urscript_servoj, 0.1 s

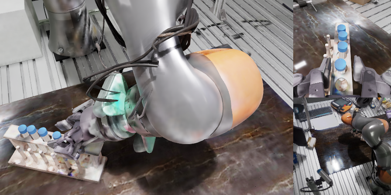R joints 10 58 0 -69 -35 96 145, 487 -135 107, -48 -66 -57, -81 59 1, 38. Camera 866 -88 607, -60 27 -75, 41 91 0
servoj([0.1681, 1.0177, -0.0021, -1.1975, -0.6158, 1.6827, 2.5332])
rq_move(129)

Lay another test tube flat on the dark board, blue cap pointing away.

servoj([0.1671, 1.0124, -0.0044, -1.2028, -0.6188, 1.6760, 2.5378])
rq_move(254)
